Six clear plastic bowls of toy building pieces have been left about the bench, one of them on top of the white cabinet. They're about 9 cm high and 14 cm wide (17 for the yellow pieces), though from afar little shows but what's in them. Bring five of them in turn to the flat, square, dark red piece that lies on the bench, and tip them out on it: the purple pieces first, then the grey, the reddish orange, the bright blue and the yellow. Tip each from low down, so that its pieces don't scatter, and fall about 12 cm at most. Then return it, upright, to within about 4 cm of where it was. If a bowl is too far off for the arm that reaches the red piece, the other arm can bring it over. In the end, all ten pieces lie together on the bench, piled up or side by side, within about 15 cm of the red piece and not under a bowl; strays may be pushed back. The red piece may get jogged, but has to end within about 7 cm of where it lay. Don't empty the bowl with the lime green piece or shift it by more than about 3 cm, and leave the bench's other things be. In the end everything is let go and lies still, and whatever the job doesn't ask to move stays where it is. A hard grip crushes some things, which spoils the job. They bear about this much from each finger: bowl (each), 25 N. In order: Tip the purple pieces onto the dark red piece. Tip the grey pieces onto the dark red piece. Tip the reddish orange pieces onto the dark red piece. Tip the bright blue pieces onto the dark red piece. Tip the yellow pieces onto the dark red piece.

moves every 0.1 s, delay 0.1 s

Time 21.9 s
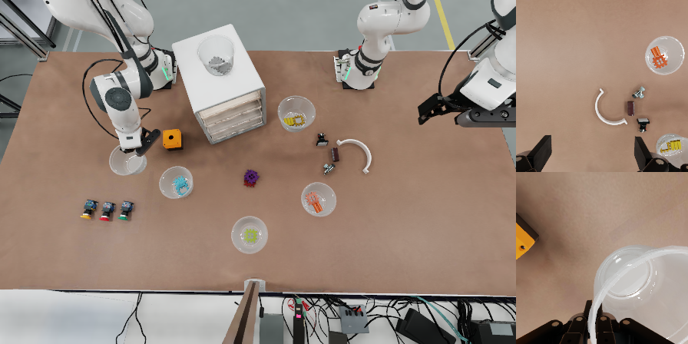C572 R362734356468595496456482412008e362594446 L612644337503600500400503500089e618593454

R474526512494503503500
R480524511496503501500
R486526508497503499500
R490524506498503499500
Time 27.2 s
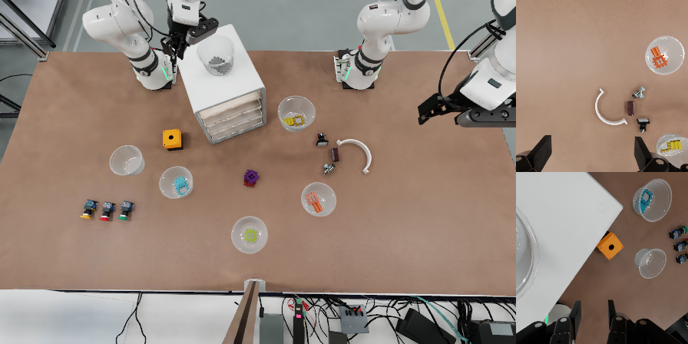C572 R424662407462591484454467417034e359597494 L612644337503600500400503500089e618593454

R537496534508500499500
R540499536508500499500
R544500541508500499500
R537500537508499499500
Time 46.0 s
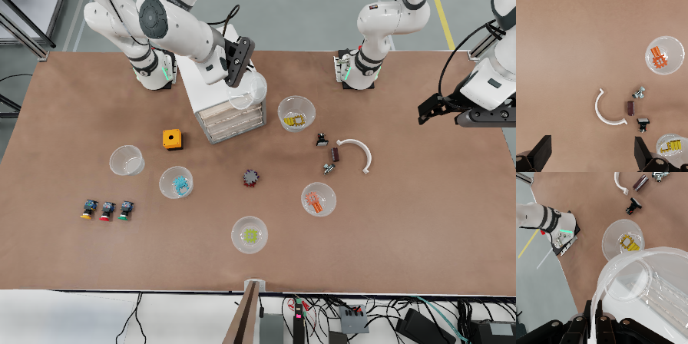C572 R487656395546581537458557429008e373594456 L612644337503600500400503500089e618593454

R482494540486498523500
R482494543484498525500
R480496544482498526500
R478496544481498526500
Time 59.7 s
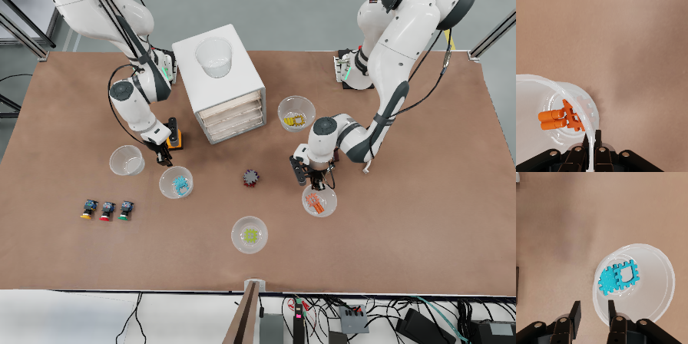C572 R402731340507596474527473408034e365596440 L552747319508596473473528592007e602614413

L502457506
L504464509503500499500
L506474510504500500500
L506486511504500500500
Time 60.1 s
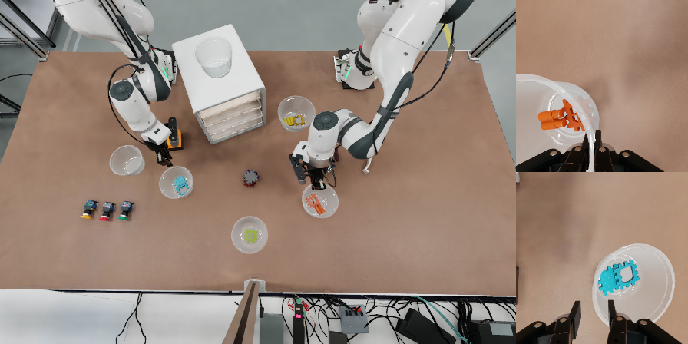C572 R402731340508596474527473408034e365596440 L551738316508595470472531591007e603612416

L506494512505500500500
L505498513505500500500
L504498513505501500500
L503497511503501500500
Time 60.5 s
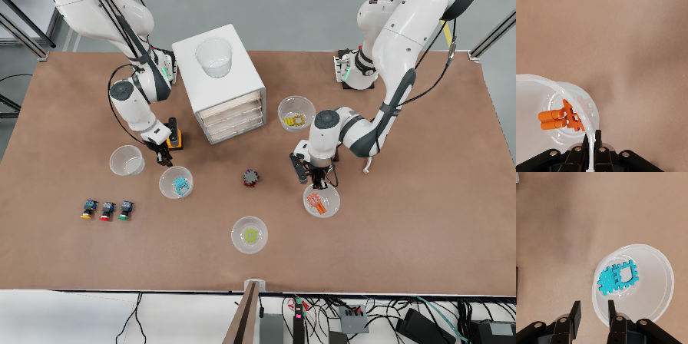C572 R402731340508596474527473408034e365596440 L551736316508595471472530591007e604611417

L503496509
L503496507
L502496504
L501498502
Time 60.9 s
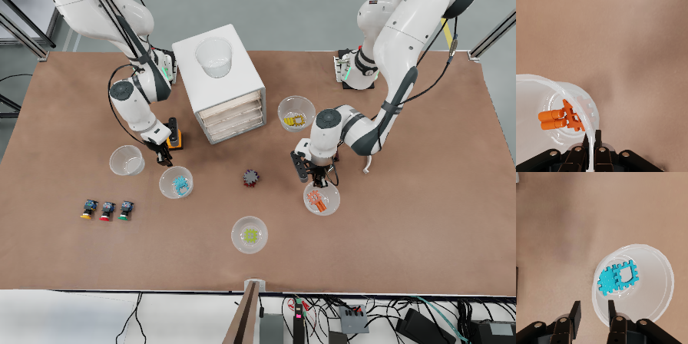C572 R402731340508596474527473408034e365596440 L552735319508596474473528592007e604610418

hold
hold
L499502499
L499501498
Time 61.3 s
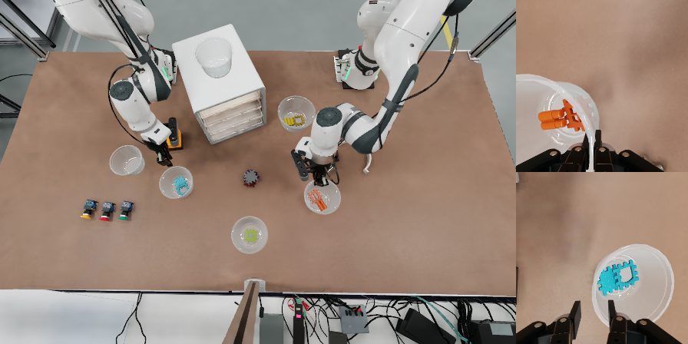C572 R402731340508596474527473408034e365596440 L552735320508596474473528592007e605609419

L499501498
L499501498
L499501498
L499501498
L499501498
L486499504503499504500
L474496510506498508500
L462493515509497511500
L457490516510497512500
L458490515511498512500
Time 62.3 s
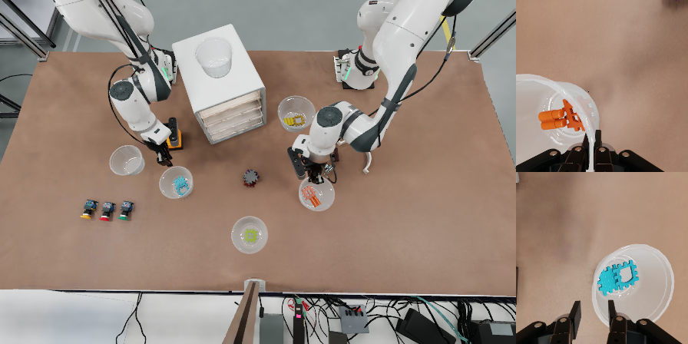C572 R402731340508596474527473408034e365596440 L545734324501598480469520593007e605609419

L457490514511498512500
L456491513512497513500
L457492512512497513500
L455493511513497513500
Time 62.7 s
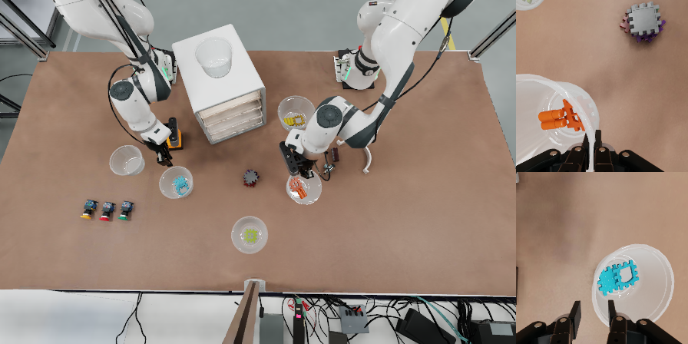C572 R402731340508596474527473408034e365596440 L534730330490599489465507593007e605608419

L454494511513497514500
L457495509512497513500
L455495509513497514500
L454494509514497514500
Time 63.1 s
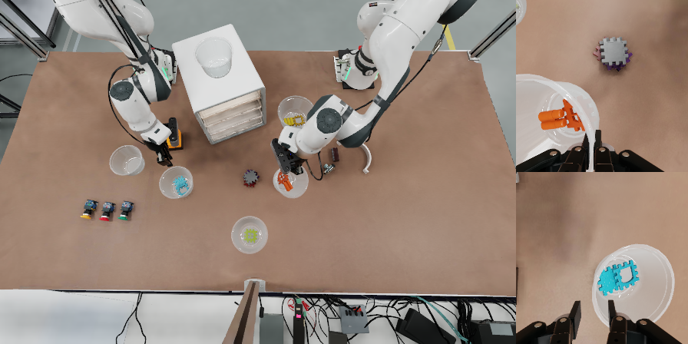C572 R402731340508596474527473408034e365596440 L521727335477597500462491592007e606610417

L459494507513498513500
L457494507514498514500
L455494508516498515500
L461495505514498514500
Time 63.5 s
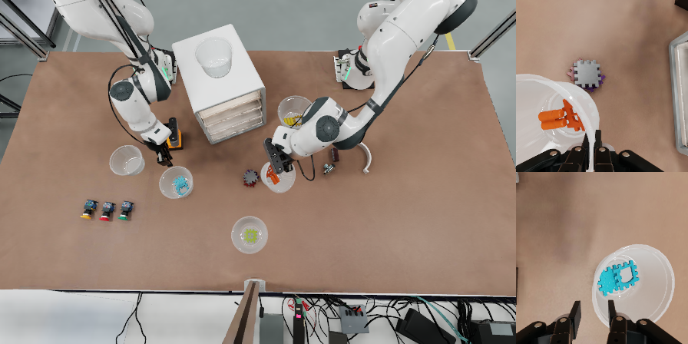C572 R402731340508596474527473408034e365596440 L508724341463592513461472588007e606614413

L459496505515498515500
L456496506516497516500
L463496504513498513500
L460497504515498514500
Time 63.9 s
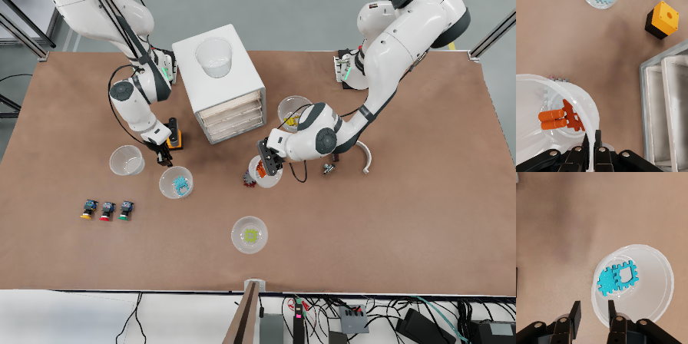C572 R402731340508596474527473408034e365596440 L498723344452585523464458583007e606618408

L457496505517497516500
L466496502514498514500
L463498502515498515500
L460498503517498516500
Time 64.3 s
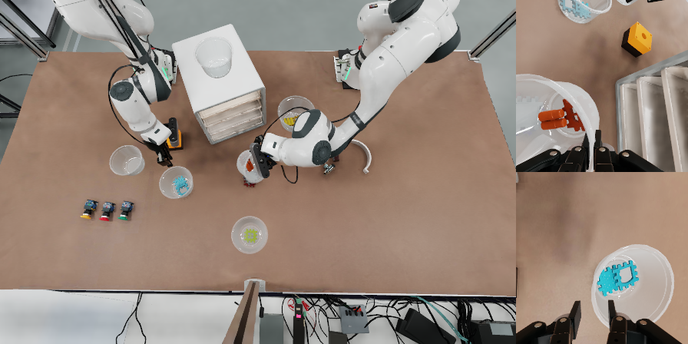C572 R402731340508596474527473408034e365596440 L486722348441573533469441575007e606626402

L456498504520498519500
L454499503522498520500
L462500497522498521500
L471500492522498522500
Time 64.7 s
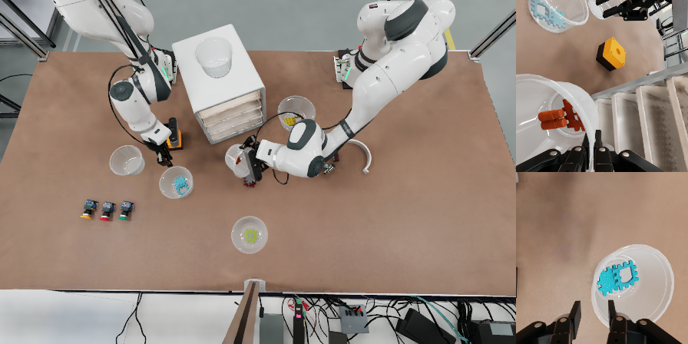C572 R402731339508596474527473408034e365596440 L475720352430556544479425562007e605636396

L485499486519498521500
L497496482517498520500
L505495481515498517500
L508494481513498515500
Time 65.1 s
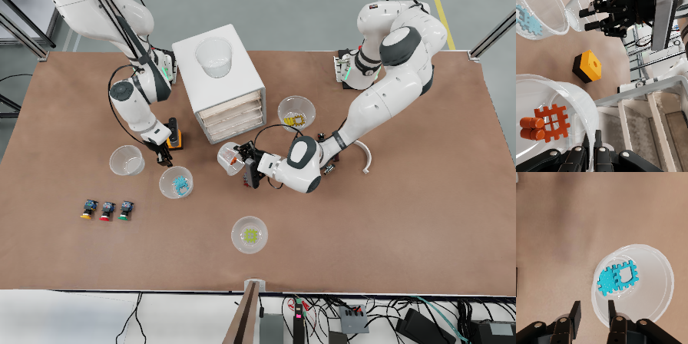C572 R402731339508596474527473408034e365596440 L471721351422534552493412548007e606650390

L508494483511499513500
L507495485510499513500
L506497487510499512500
L507499487510498512500
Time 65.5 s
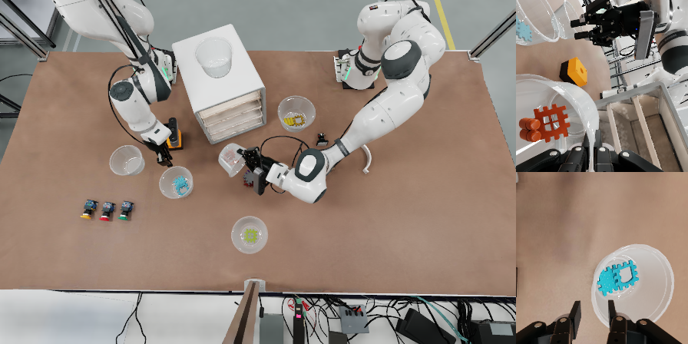C572 R402731339508596474527473408034e365596440 L474719348419521554503408540007e609658387

L508501487510498512500
L509501487510499512500
L509501486510499512500
L509502486510499512500
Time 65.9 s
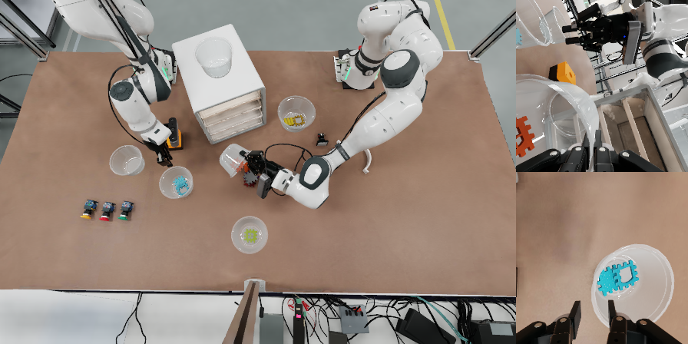C572 R402731339508596474527473408034e365596440 L477718345417507555513406532007e611665386

L506503488508498509500
L505504489508498509500
L505503490507498508500
L506503491507499508500
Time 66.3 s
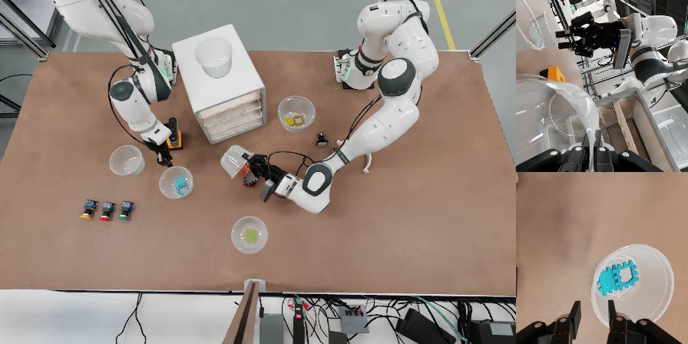C572 R402731339508596474527473408034e365596440 L479718343417498555520406526007e612671385

L507504490507499508500
L507505490508499508500e492523502
L507506490508499508500e491522502
L504509493505499505500
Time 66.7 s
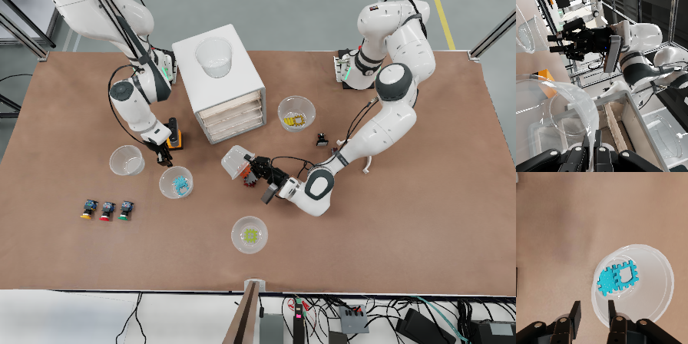C572 R402731339508596474527473408034e365596440 L481717341417489555527406521007e611676385

L500510496503499502500
L498509497
L498508499
L499508499
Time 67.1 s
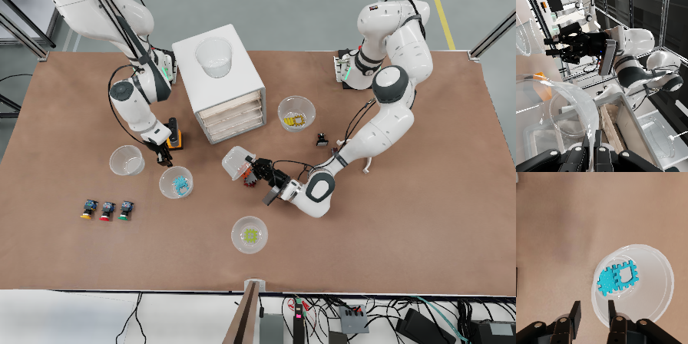C572 R402731339508596474527473408034e365596440 L482717340417483554531407518007e610678386

L499509499
L499508499
L499506499
L499503499
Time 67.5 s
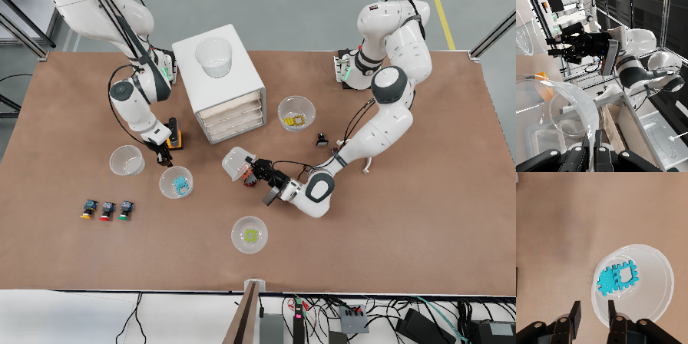C572 R402731339508596474527473408034e365596440 L482719340417483553530406518007e610679386

hold
hold
hold
hold
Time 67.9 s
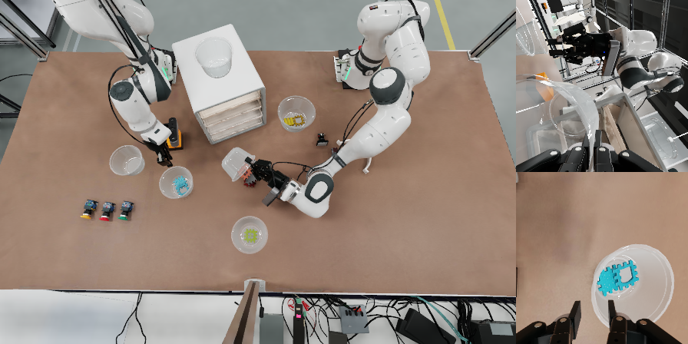C572 R402731339508596474527473408034e365596440 L482720339417483553531406517007e609680386

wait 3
L496490506497500496500
L491480510494500493500
L494473513489500488500
L499470515485500482500
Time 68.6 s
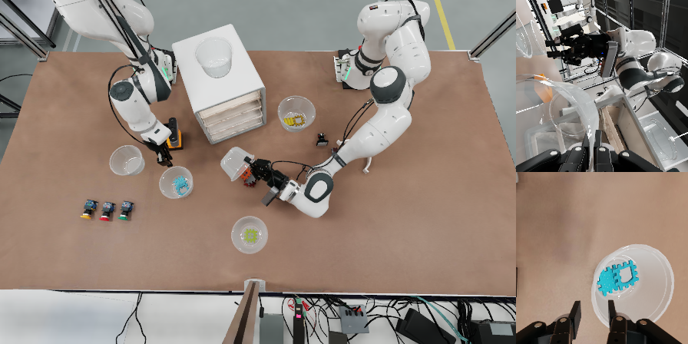C572 R402731339508596474527473408034e365596440 L480717339417484553530407520007e609677386

L513475513481500478500
L526484511479500476500
L536496509478500474500
L541506508477500473500
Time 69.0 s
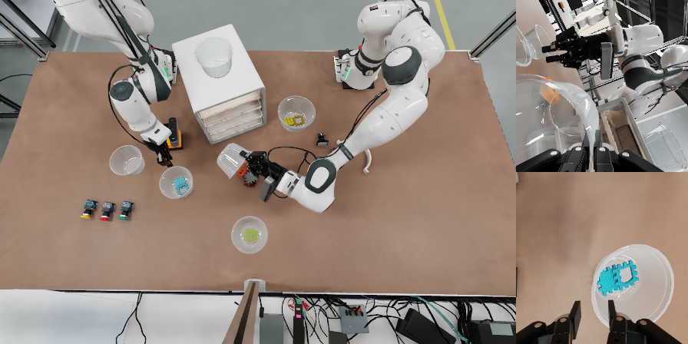C572 R402731339508596474527473408034e365596440 L479705340415504553517408534007e612659387

L542511507477500473500
L541514506477500474500
L541515505477501474500
L541516503477501474500
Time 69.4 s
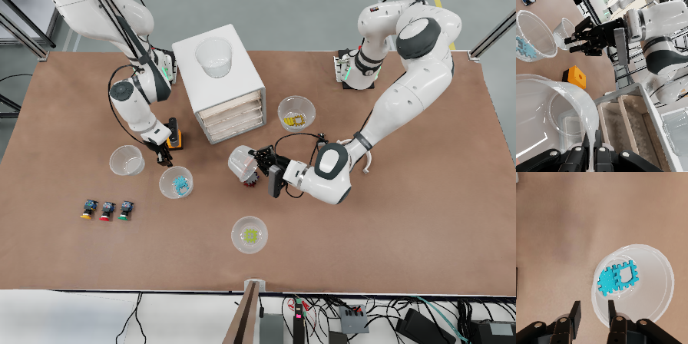C572 R402731340508596474527473408034e365596440 L487704340419531550499414552007e616641392

L543518500476501474500
L544518498476500474500
L545520496476501474500
L547521495476501475500
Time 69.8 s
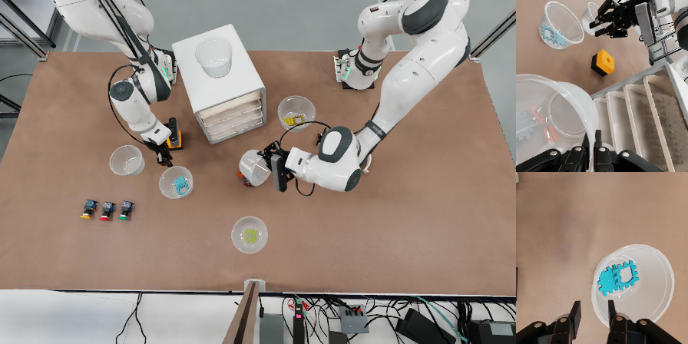C572 R402731340508596474527473408034e365596440 L496706339428556542484428568007e616628399

L547522493476501475500
L548523491476501475500
L549524490476501475500
L550524489476502475500
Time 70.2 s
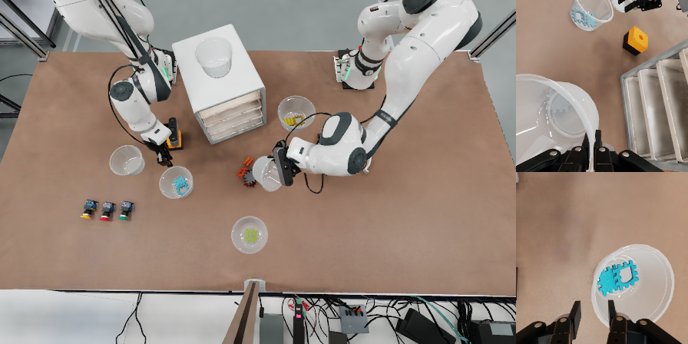C572 R402731340508596474527473408034e365596440 L506711337442576530472448581007e614619406

L552524487477502475500
L553524485477502475500
L554524484477503476500
L554523483477503477500
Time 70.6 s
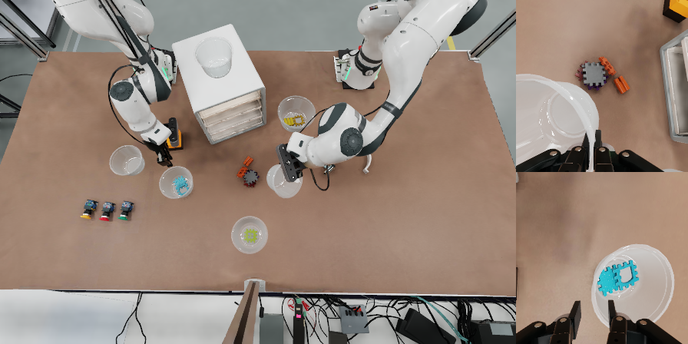C572 R402731340508596474527473408034e365596440 L518718333461591514465471589007e611613412

L542516488483502482500
L541515488484502483500
L543515486483503482500
L539513487484503485500
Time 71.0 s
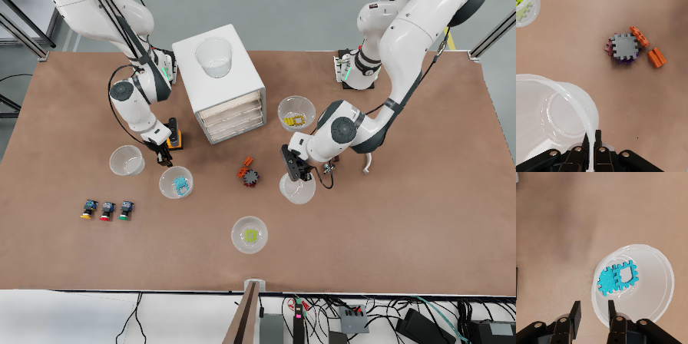C572 R402731340508596474527473408034e365596440 L529725329478598501464491593007e609611416

L540514487484503484500
L542515486484504484500
L540513486485504485500
L536517488486504486500
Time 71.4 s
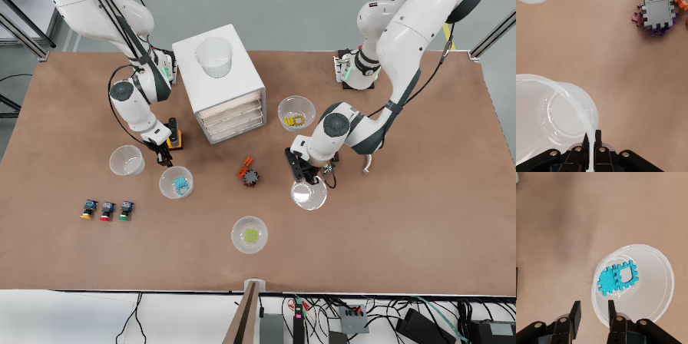C572 R402731340508596474527473408034e365596440 L540731324492599489466508594007e607610417

L532520489487503488500
L528521491489503489500
L520517494491503492500
L512518496493503495500
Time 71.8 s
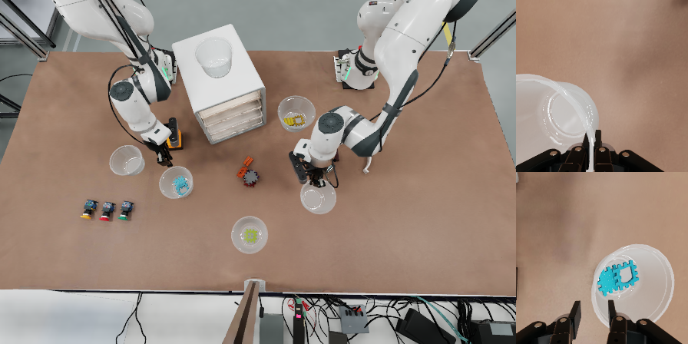C572 R402731340508596474527473408034e365596440 L549737321504598480469521593007e605611416

L507518496495503497500
L504518497496503497500
L503517497496503498500
L502514496496503498500
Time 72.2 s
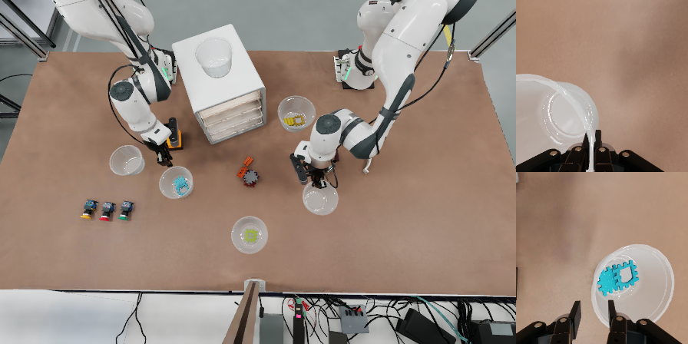C572 R402731340508596474527473408034e365596440 L551741320507597477470524592007e604612415

L501513496496503498500
L501512496496503498500
L501511496496503499500
L500511496497503499500
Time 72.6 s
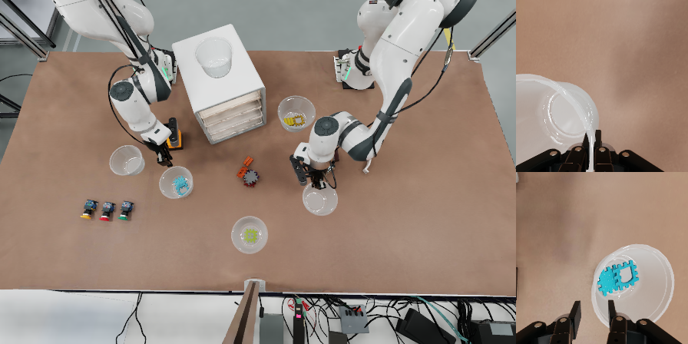C572 R402731340508596474527473408034e365596440 L552745320508597477470524592007e604613414

L501508496497503499500
L500506496497503499500
L500503495496503499500
L499502495496503499500
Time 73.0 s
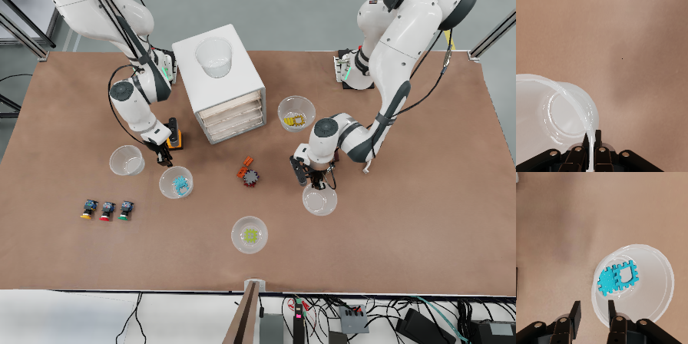C572 R402731340508596474527473408034e365596440 L552747320508597477470524592007e603614413

L500502496496503499500
L500502496497503499500
L500502498498502499500
L500502499
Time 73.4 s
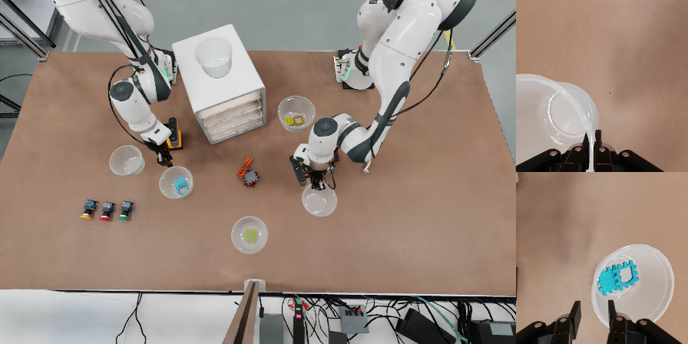C572 R402731340508596474527473408034e365596440 L552747319508596475472526592007e603614413

hold
hold
hold
hold
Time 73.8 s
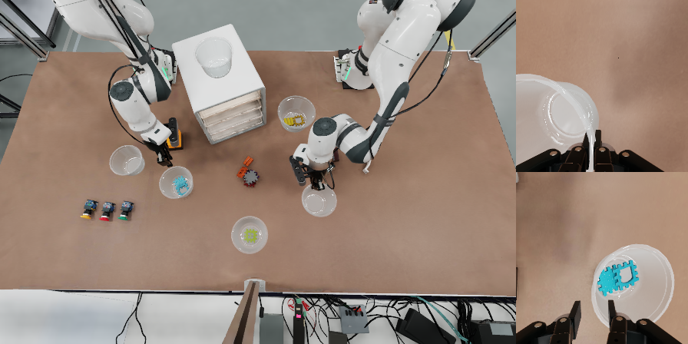C572 R402731340508596474527473408034e365596439 L552747319508596474473527592007e603615413

R501514496
R502529492
R503531491
R506539487 L500499500500500500527
R508542484 L500499501500500500527
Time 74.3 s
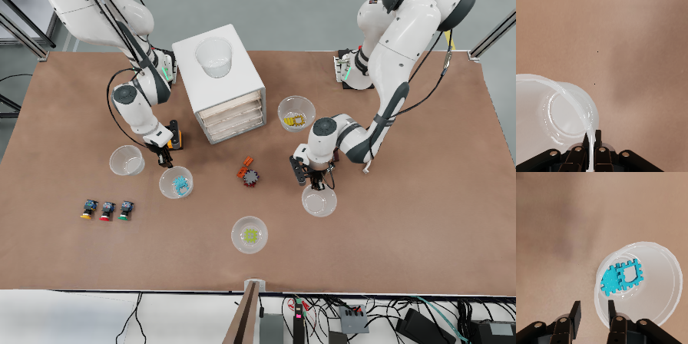C572 R401736339506596474528474408034e365597435 L552747319508596474473527592008e603615413

R509539485 L500493502500500500525
R509534486 L499488504500500500512
R508523489499501498473 L498478507
R507513492499501498473 L498469510
